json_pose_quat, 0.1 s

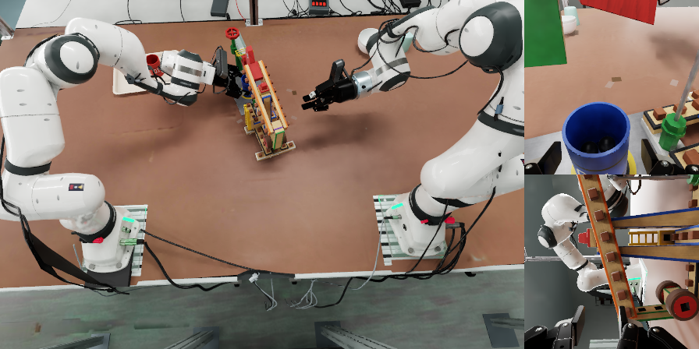R 347 -162 212, -30 96 0, -4 -1 -100, 41. L 571 33 45, 5 -87 -50, -100 -5 -1, 85. Camera -257 11 1030, 39 -1 -92, -5 -100 -1
{"right": {"position": [0.347, -0.162, 0.212], "rotation": [0.696, -0.702, -0.092, 0.119], "gripper": 0.041}, "left": {"position": [0.571, 0.033, 0.045], "rotation": [0.342, 0.624, -0.599, 0.366], "gripper": 0.085}}

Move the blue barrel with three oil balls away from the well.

{"right": {"rotation": [0.695, -0.703, -0.093, 0.119], "gripper": 0.040}, "left": {"position": [0.573, 0.031, 0.042], "rotation": [0.345, 0.627, -0.595, 0.366]}}
